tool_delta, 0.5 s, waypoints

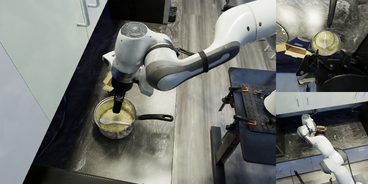R -77 680 484, -20 98 0, -10 -2 -99, 88. Camera 859, 0 78 62, 100 0 0

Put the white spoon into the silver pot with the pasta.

R501495502503499500500
